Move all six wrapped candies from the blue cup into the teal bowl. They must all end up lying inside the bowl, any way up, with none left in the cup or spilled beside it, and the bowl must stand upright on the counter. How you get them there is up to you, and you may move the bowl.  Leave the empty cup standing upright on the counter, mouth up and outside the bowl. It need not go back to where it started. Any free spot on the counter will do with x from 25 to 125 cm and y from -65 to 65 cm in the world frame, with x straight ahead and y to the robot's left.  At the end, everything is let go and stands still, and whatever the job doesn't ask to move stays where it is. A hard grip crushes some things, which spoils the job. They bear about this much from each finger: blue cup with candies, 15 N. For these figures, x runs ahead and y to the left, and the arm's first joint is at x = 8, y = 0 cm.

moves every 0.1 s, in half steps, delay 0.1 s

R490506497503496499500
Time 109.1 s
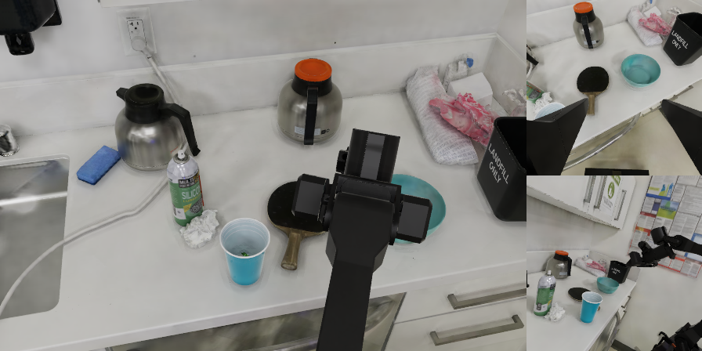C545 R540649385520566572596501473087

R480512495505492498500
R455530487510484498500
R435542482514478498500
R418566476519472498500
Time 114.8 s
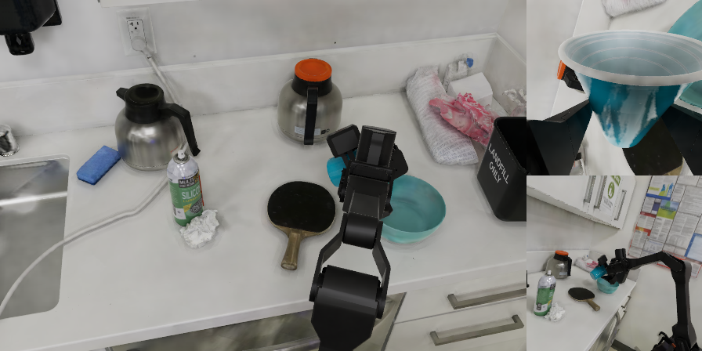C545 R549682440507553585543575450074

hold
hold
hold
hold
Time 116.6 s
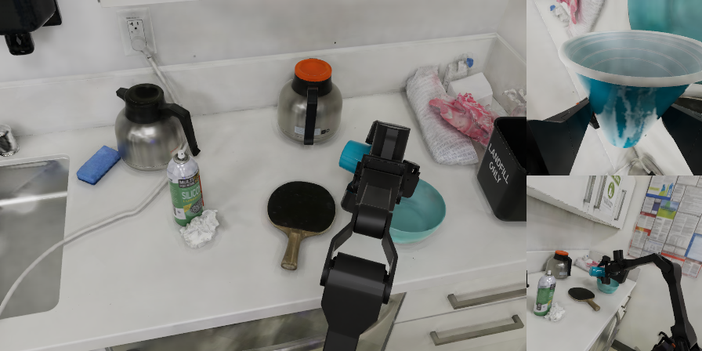C545 R557686448508553585468582452074

R537504507504528551500
R538502503504528551500
R539502501505528549500
R540504500505528549500
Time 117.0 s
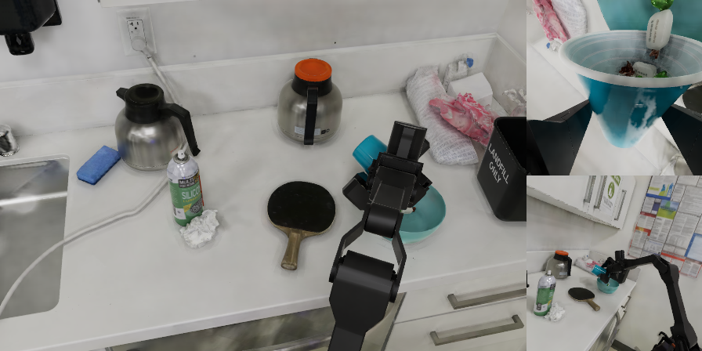C545 R565687449508553585430563467074

R537508498504526546500
R535506497504524542500
R524504496503516530500
R515502496502510519500
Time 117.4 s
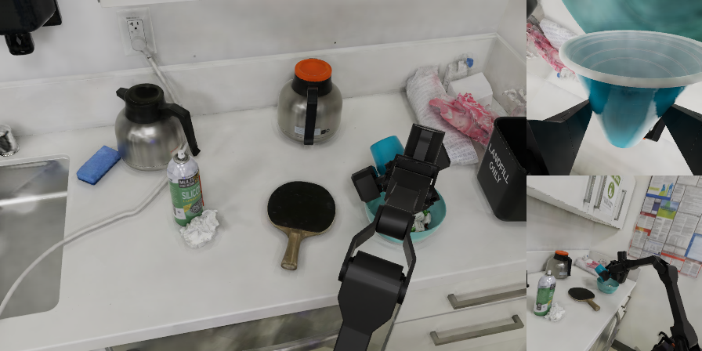C545 R572688449508553585410540484074

R507502499501504507500
hold
hold
hold
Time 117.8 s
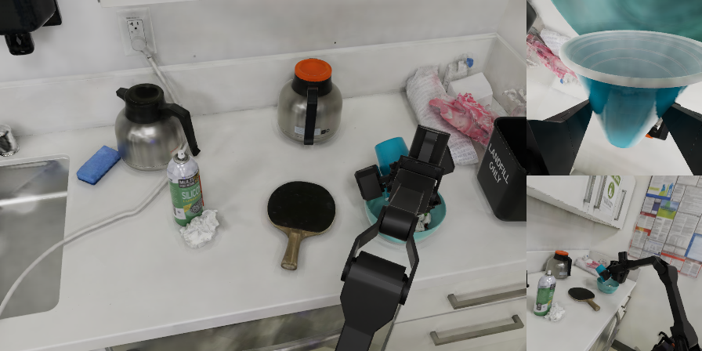C545 R573688449508553585407535487074

hold
R499496497498496490500
R498490495498490481500
R491482487498476454500
R484474479497466434500
R479476470495458415500
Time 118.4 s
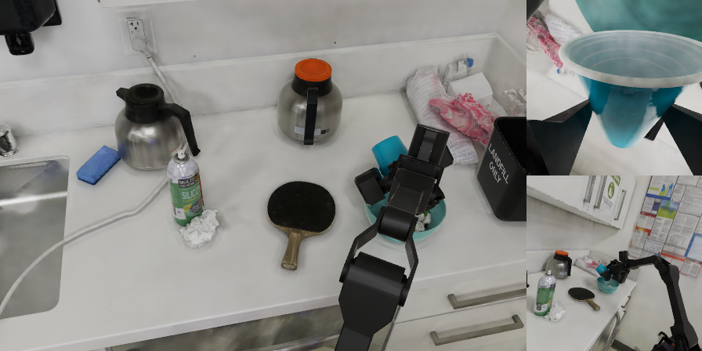C545 R572686447508552585418552476074

R472476466493454405500
R469482458493454401500
R467488455494454399500
R462494450494456399500
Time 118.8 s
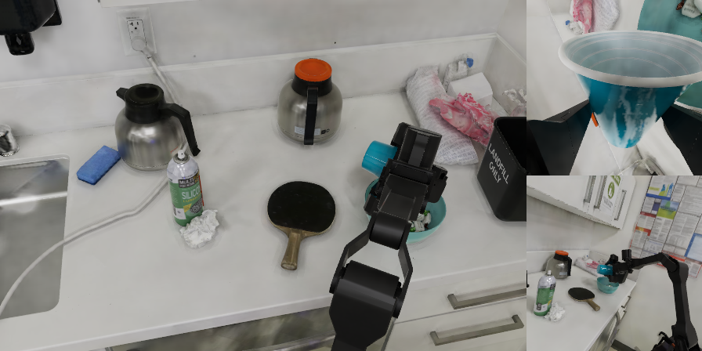C545 R567681441510549586468584456074

R461500448494458399500
R459508442492462398500
R456510440491464400500
R452518434491466400500
